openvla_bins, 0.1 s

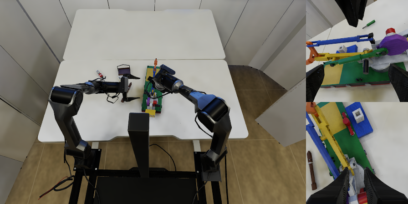R 41 -80 960, 1 9 100, 86 51 -6, 21. L -86 -77 981, 88 -1 48, 1 100 0, 99. Camera 968, 2 -50 -87

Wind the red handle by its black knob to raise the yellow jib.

131 134 128 115 125 146 57 128 128 128 128 128 128 255
